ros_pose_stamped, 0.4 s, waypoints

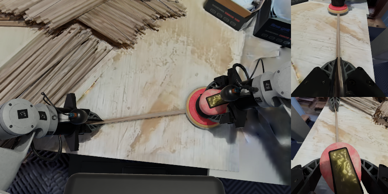R 260 -164 50, -6 61 -79, 100 10 0, 64. L 210 126 11, 10 -64 -76, -99 -16 0, 11. Camera 110 -3 815, 21 1 -98, 3 -100 0
right_pose: {position: {x: 0.2596, y: -0.1637, z: 0.0502}, orientation: {x: -0.636, y: -0.701, z: -0.217, w: 0.239}}
right_gripper: {position: 0.0636}
left_pose: {position: {x: 0.2103, y: 0.1259, z: 0.0106}, orientation: {x: 0.715, y: -0.609, z: 0.261, w: 0.224}}
left_gripper: {position: 0.0109}

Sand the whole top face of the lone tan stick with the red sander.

right_pose: {position: {x: 0.2534, y: -0.1423, z: 0.0481}, orientation: {x: -0.622, y: -0.713, z: -0.212, w: 0.245}}
right_gripper: {position: 0.0233}
left_pose: {position: {x: 0.2104, y: 0.1258, z: 0.0108}, orientation: {x: 0.714, y: -0.610, z: 0.261, w: 0.223}}
left_gripper: {position: 0.0000}
